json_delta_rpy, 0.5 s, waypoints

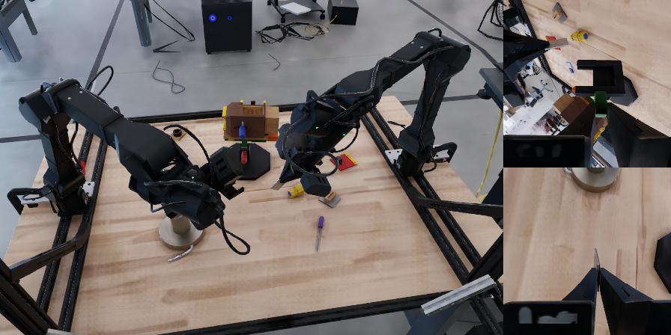R -112 -63 157, 6 54 -84, 98 11 14, 2. L -143 86 202, 56 -56 -61, 7 76 -64, 9. Camera -659 95 726, 72 -11 -69, -15 -99 0

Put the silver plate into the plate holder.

{"right": {"position": {"x": -28.9, "y": 48.9, "z": 56.0}, "rotation": {"roll": 13.9, "pitch": 13.2, "yaw": -11.7}, "grip": 0.00}, "left": {"position": {"x": -0.7, "y": -0.1, "z": 0.8}, "rotation": {"roll": 0.0, "pitch": 0.1, "yaw": 0.0}, "grip": 0.00}}
